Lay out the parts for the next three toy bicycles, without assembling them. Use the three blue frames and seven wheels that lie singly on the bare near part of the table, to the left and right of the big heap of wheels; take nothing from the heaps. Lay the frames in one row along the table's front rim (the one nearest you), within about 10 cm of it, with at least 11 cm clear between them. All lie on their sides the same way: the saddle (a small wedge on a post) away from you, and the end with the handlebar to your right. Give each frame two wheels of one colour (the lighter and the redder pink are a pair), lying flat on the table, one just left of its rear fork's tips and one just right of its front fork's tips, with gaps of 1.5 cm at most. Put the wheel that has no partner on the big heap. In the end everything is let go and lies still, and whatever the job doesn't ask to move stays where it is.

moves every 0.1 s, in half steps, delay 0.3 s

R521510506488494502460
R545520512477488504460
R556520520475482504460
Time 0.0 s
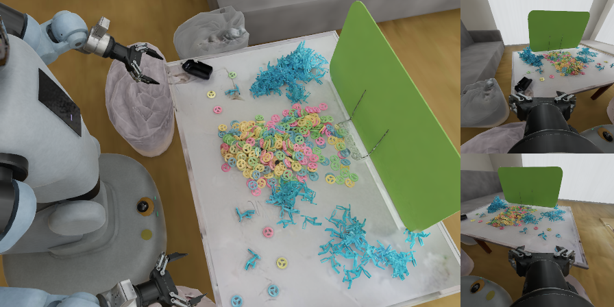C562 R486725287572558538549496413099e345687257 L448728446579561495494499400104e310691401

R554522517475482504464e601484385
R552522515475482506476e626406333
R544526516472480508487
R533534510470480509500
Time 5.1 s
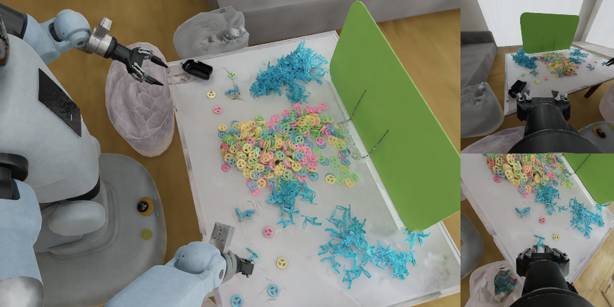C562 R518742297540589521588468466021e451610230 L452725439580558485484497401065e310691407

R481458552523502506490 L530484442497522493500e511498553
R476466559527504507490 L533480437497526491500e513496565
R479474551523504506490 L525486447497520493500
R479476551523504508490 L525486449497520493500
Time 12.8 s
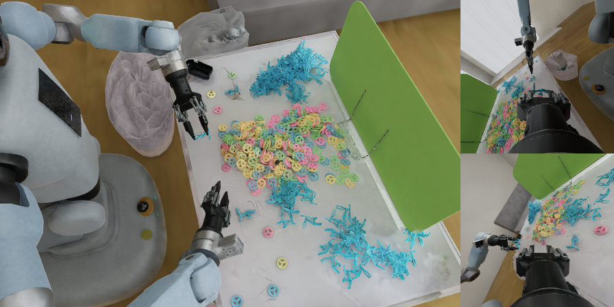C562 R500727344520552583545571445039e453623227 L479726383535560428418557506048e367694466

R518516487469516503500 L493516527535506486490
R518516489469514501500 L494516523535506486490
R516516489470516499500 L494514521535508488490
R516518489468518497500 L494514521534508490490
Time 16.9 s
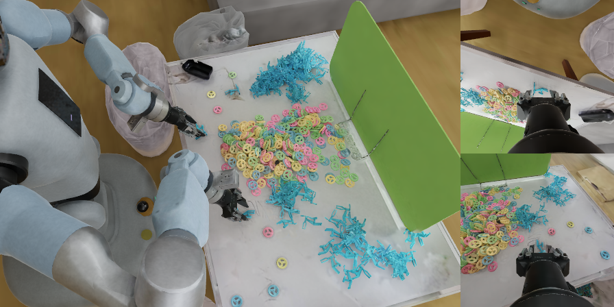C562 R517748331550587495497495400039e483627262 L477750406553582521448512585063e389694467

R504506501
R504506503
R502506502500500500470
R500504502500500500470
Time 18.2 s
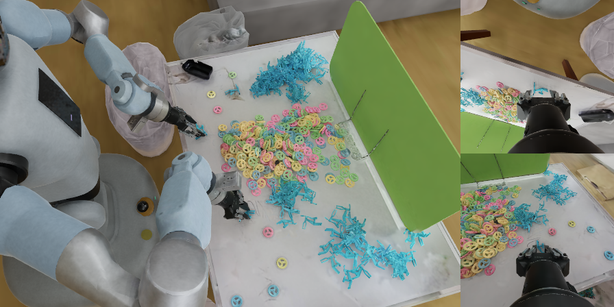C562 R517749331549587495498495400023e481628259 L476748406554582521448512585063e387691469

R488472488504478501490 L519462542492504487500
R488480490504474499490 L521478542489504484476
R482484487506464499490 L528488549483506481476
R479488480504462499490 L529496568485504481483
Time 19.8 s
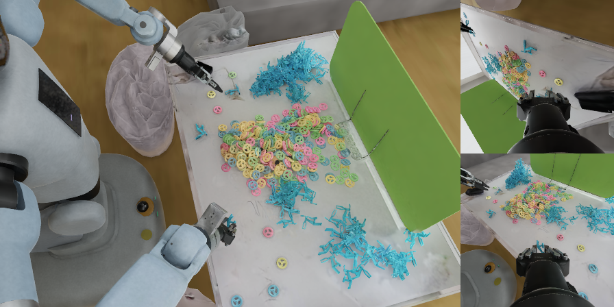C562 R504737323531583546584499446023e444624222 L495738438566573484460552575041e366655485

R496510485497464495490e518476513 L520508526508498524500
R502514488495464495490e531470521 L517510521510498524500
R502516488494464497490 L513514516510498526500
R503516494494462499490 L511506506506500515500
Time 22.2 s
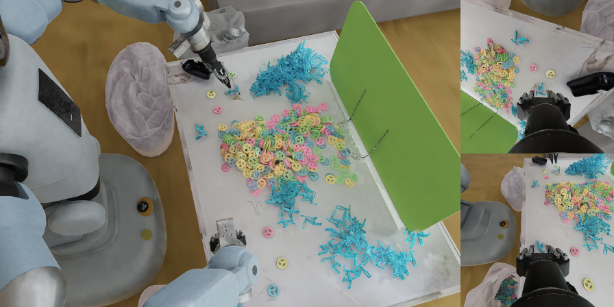C562 R500749319495586550598496518039e463617237 L499742445541591493446530579041e384668482

hold
L506514499
L511524498
L509528497
L504526499
L502522498
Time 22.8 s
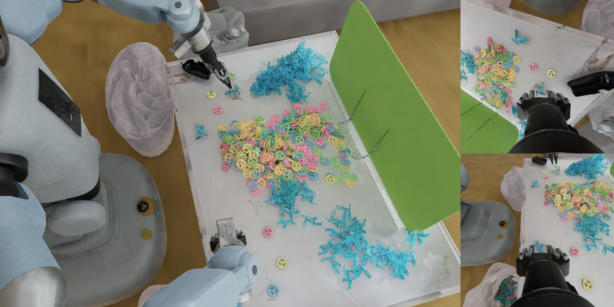C562 R500749319495586550598495518039e463617236 L500744445542591493447530579041e385668482

L502518498500498500500
L502516498
L502516498
L500514498
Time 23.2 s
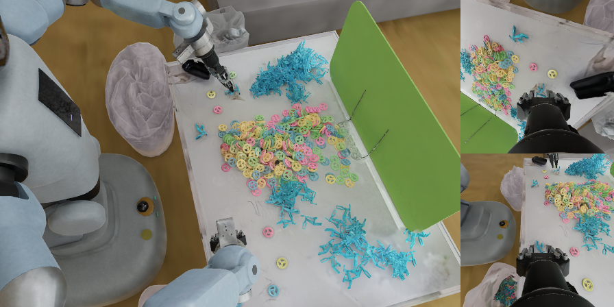C562 R500749319495586550598495518039e463617236 L501747445542591494446530579041e386670481

L500512500
L500512500
L500510500500500500469
L498508500500500500469e501490504
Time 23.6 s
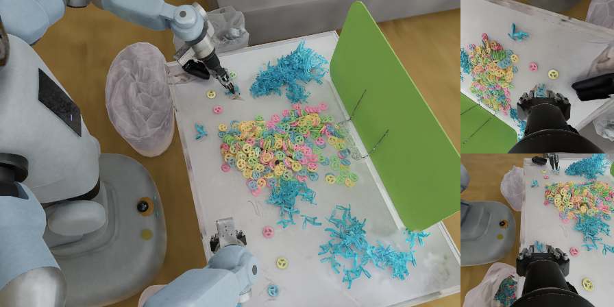C562 R500749319495586550598495518039e463617236 L502749444542591494446530579041e387671481

L498506500500500502478e501490504
L498504502500500502490
L498504502500500502490
L498504502500500500490
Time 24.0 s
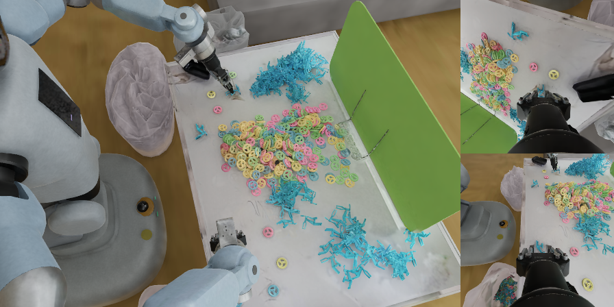C562 R500749319495586550598495518039e463617236 L502749444542590493446531578021e387671481

L498504502
L496504501
L496504501
L496504501
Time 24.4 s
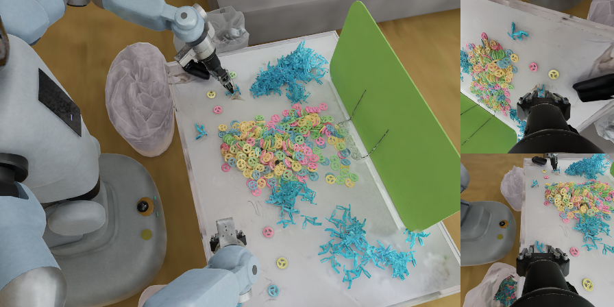C562 R500749319495586550598495518039e463617236 L503750444542590493446531578021e387670481

R501470492504504501524 L497472495494498501490
R500442486508506503524 L495440491489496502490
R501428516515514507518 L499420467478494498490
R495428552522520512505 L503418444468490497490
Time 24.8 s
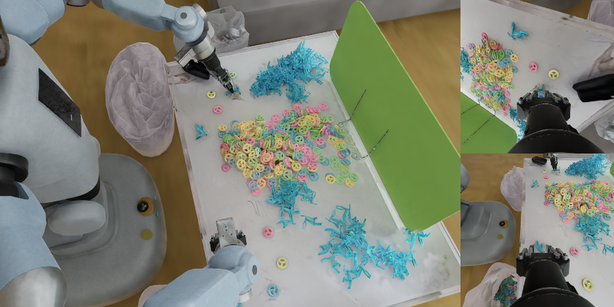C562 R500748318495586551598496517045e461617235 L501749444541591492445532577021e386669481

R489442567526520515500 L497442437464488500490
R491456567524520514500 L497458437465490500490
R493480541515512509500 L496478461478494500490
R489484543516510511500 L495480459477494502490
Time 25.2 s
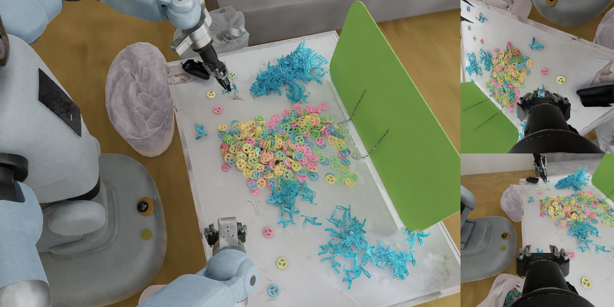C562 R499734326496578563600502504063e454617230 L500736434541588476440546565021e384666483

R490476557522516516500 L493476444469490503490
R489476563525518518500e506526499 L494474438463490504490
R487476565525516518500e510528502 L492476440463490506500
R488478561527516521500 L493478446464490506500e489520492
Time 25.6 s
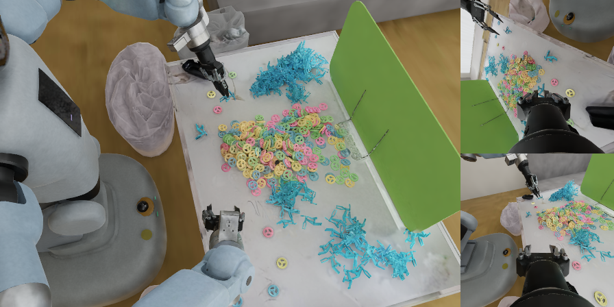C562 R497728338497566575599514492063e455621229 L498731421540581458434558549012e382667483

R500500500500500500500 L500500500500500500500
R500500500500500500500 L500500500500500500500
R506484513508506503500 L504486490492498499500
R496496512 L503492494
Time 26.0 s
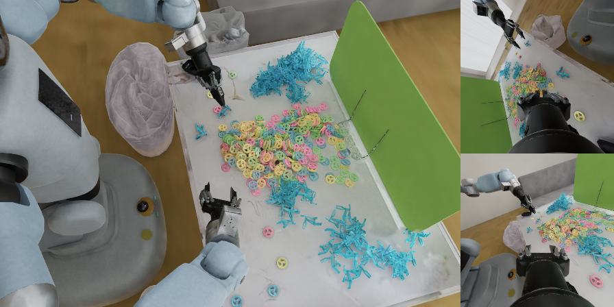C562 R495727344496559581597522489063e456624229 L495731414539577449431561539010e380668482

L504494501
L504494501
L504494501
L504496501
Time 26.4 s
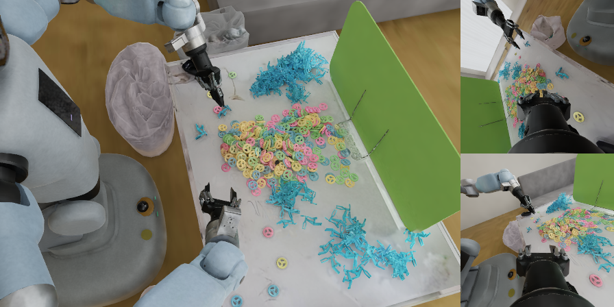C562 R496725346498556583596524487063e456624229 L495730413539575447430562536010e380669482

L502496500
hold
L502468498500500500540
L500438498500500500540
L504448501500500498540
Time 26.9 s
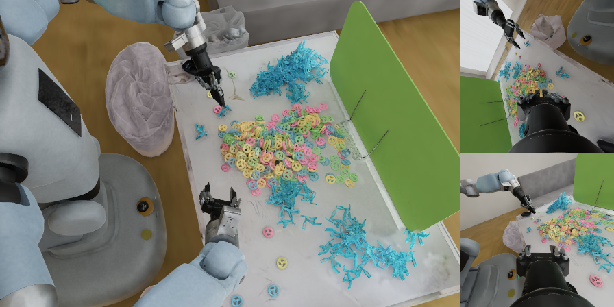C562 R496725346498556583596524487063e456624229 L496729413540575447431562536010e380668482

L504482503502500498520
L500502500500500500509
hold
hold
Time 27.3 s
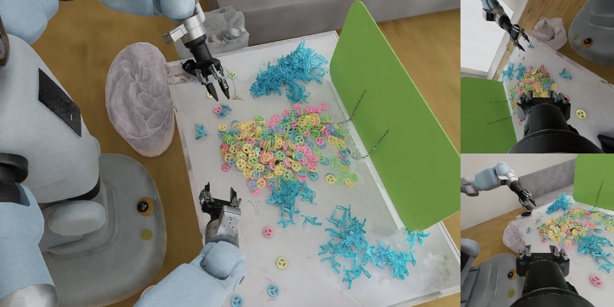C562 R496725346498556583596524487063e456624229 L496721413540575447431562536058e380667483

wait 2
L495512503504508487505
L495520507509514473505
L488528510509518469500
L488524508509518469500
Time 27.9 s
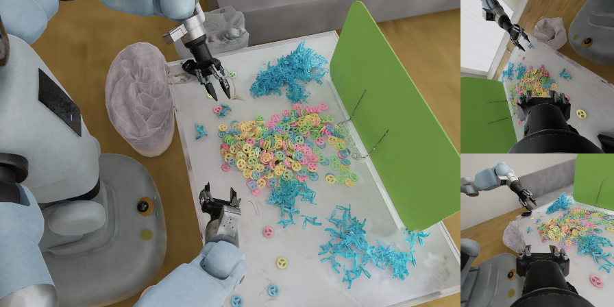C562 R496725346498556583596524487063e456624229 L497721413543573447435565538060e378666483

L490526511513516472500
L490524509513516470500
L491522507515518470500
L488526508517518472500
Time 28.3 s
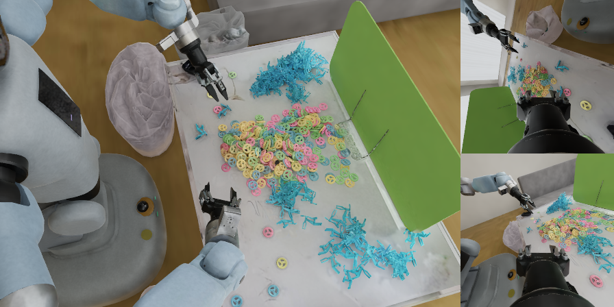C562 R496725346498556583596524487063e456624229 L496727416552567447456574551063e372663483

L491520505517518472500
L491522507519516473500
L494520511521516473500
L491520507520516475500
